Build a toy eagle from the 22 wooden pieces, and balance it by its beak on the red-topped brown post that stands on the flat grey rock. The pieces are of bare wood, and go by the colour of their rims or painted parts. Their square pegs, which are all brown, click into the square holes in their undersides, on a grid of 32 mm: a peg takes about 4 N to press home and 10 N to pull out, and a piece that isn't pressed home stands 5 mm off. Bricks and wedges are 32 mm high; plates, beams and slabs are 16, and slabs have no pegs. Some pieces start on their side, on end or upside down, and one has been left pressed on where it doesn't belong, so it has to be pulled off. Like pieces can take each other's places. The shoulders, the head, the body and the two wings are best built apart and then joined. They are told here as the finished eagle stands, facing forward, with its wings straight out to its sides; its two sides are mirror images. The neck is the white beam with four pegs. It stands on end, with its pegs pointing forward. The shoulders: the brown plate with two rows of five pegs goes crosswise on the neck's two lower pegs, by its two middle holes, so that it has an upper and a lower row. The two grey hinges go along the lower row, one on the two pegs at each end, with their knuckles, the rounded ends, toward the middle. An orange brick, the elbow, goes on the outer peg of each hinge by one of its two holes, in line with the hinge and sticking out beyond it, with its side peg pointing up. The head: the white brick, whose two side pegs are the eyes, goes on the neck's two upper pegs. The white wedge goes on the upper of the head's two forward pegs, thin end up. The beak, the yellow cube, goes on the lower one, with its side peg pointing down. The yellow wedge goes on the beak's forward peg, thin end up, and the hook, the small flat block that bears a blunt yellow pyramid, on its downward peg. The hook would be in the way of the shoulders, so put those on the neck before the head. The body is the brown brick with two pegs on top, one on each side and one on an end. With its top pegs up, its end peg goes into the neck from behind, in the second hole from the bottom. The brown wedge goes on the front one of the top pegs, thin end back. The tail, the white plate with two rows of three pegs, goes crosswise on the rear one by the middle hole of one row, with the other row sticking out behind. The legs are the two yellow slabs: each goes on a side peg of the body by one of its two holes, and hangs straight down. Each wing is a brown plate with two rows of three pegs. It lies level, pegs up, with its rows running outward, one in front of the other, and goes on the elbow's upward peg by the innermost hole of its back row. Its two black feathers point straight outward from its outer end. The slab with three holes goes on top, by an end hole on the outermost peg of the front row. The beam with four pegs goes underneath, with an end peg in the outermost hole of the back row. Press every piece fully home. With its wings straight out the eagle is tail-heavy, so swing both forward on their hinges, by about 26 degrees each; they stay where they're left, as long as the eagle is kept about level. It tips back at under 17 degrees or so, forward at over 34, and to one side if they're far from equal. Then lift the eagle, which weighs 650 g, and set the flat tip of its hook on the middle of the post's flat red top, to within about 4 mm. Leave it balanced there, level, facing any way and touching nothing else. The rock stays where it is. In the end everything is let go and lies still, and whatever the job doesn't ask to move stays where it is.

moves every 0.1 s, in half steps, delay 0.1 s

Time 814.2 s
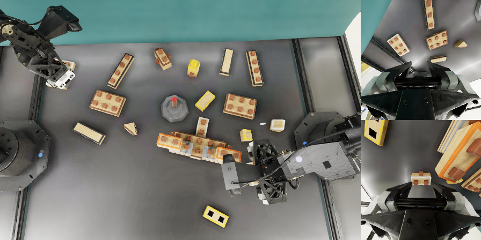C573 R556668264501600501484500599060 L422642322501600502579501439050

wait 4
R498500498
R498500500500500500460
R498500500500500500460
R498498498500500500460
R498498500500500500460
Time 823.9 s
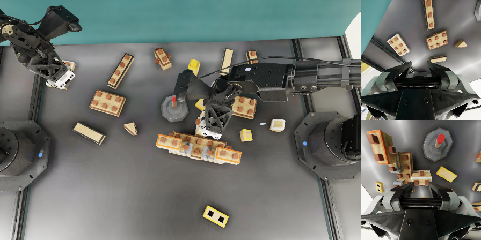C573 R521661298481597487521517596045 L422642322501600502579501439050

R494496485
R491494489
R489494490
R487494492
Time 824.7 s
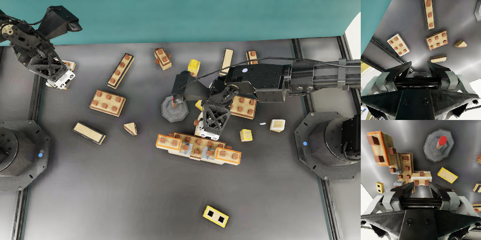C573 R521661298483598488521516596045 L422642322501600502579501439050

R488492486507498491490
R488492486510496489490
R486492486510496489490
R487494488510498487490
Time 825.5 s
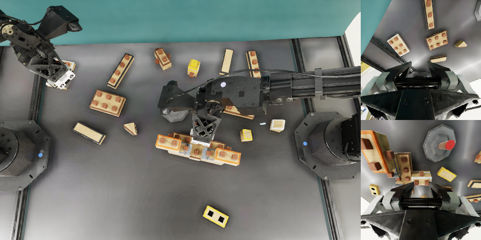C573 R519663296499600498521502598045 L422642322501600502579501439050

R495494495
R498492498
R496492497
R498492498
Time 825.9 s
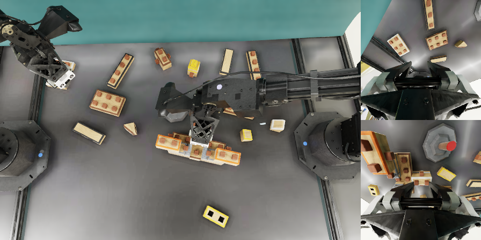C573 R519663296502600499521500598045 L422642322501600502579501439050

R497490495
R499490496
R500500500500500500490
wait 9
R500502498
R500504498
R502510498
R504512499500500498490
R506514499
R508514497
R508518497499500496490
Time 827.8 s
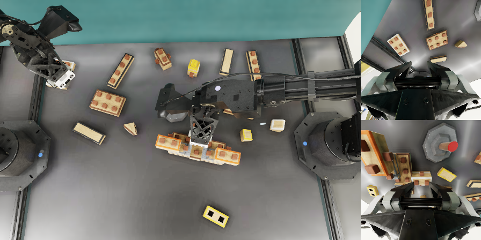C573 R519664296502600500521500598045 L422642322501600502579501439050

R510518497
R512518498498500500490
R512518500497500504490
R510520499494500499490
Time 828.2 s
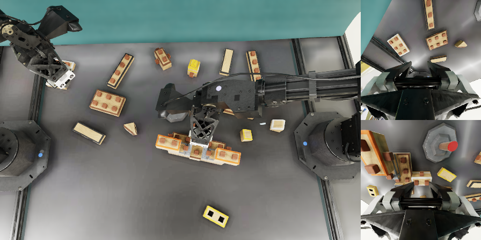C573 R519664296501600500521500598045 L422642322501600503579501439050

R510522499491500493490
R510524497496500485490
R512526498501502480490
R515528496506502485490
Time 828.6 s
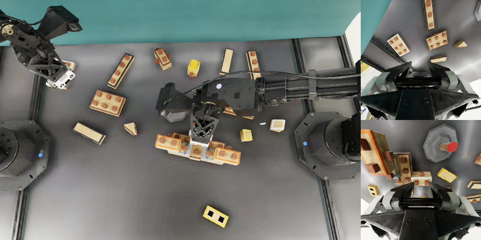C573 R519664296502600498520501598045 L422642322501600503579501439050

R521532493509500491490
R519532496505500497490
R500500500500500500490
R500500500500500500490
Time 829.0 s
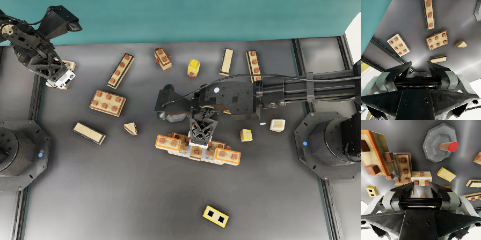C573 R519664296503600501521498598045 L422642322501600503579501439050

R502504498
R502504498
R505506497
R502504498500500500517
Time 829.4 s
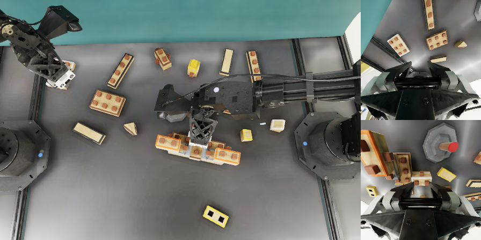C573 R519664296503600501521498598045 L422642322501600503579501439050

R502506498500500498517
R502506498500500500515
R502506488
R501506490
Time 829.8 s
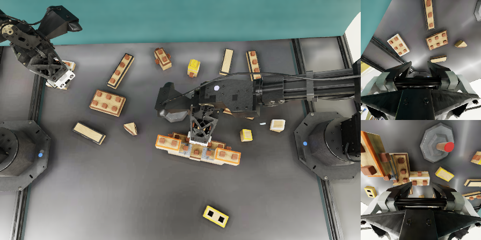C573 R519664298503600502521497598059 L422642322501600502579501439050

R500504488
R500504488
R504476488
R504444488
R541416508498500502492
R571394528499500506491
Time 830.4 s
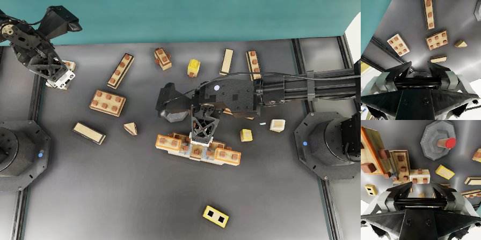C573 R521661297506600501521498598058 L422642322501600502579501439050

R609410543499502508494
R633440546497504506500
R644468536497504506500
R650482526499504504500
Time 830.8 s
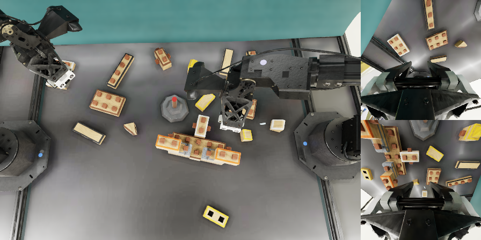C573 R539648304503600500521499598052 L422642322501600502579501439050

R652500511499504504500
R651512502497504504500
R639526491
R627536483498506502500
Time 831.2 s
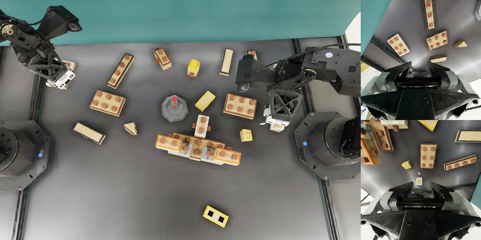C573 R565648306501600500522500598051 L422642322501600502579501439050

R582550479
R545560480
R515556482
R500548482
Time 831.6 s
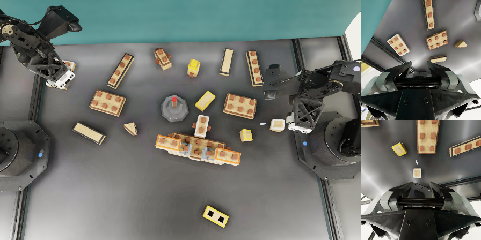C573 R579656304500600500524500597051 L422642322501600502579501439050

R496538483
R498534486
R500524488
R501518490
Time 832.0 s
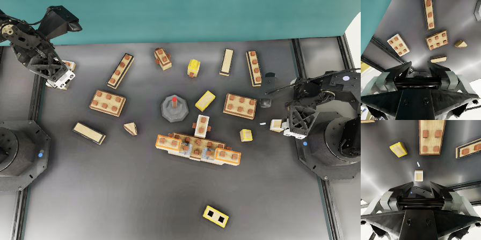C573 R578662302500600500524500597051 L422642322501600502579501439050

R501512492
R503508492
R503506494
R505506495
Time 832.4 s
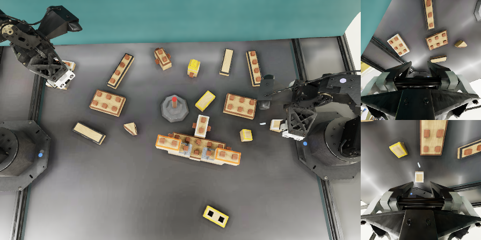C573 R578663302500600500524500597051 L422642322501600503579501439050

R503504494
R503504496
R503504496
R505504495
R505504495
R503504494
R503506494
R505506495
R503504494
R505504495
R503504494
R503504494
R503504494
R505504495
R503504494
R503504496
R505504495
R505504495
R503504494
R503504496
R503504494
R501516490
R500530486498502500500
R502536486
R502536486
R504536488
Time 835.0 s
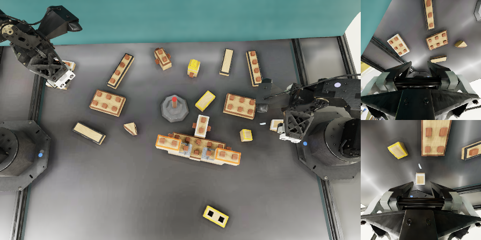C573 R578668301499600500525500597051 L422642322501600503579501439050

R501538490498502500500
R503536492
R503530492
R505520493
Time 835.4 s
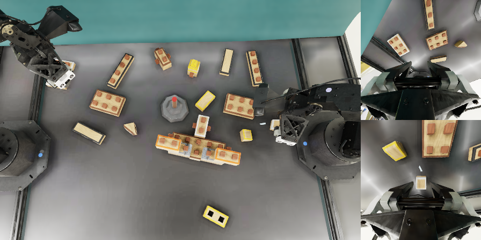C573 R577673300499600500526500597051 L422642322501600503579501439050

R505514495
R505510495
R505508495
R507506493498500498460
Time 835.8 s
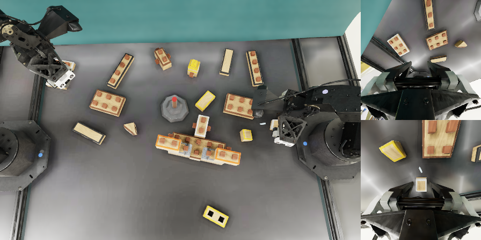C573 R577675300499600500526500597051 L422642322501600503579501439050

R505504495498502498460
R507504495498502498463
R505504495498500498471
R505504495498500498471
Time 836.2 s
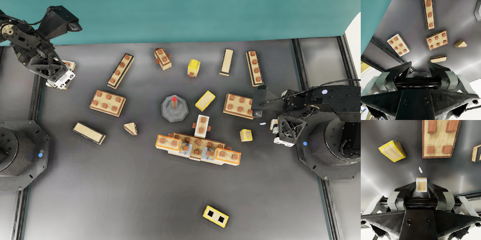C573 R577675300499600500526500597030 L422642322501600502579501439050

R505504493498500498471
R505504495
R505502497
R507504495
R505504495
R507504495
R505504495
R505504495
R505504495
R505502497
R505504495
R505504495
R505504495
R505504495
R505504495
R505504495
R505504495
R507504495
R505504495
R505504495
R505504495
R505504495
R507504495
R505504495
R505504495
R505504495
R499480496498506500490
R490456499498512500490
R453432506495538503490
R420420511495560507490
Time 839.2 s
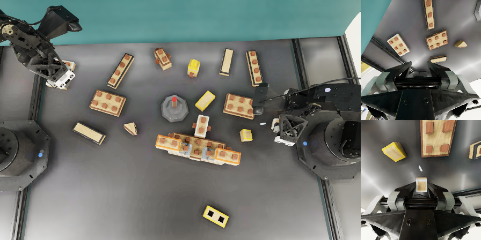C573 R576671300500600499532501595030 L422642322501600502579501439050

R399426514493572509490
R393436514491574509490
R393444514489576509490
R391446511489574509490
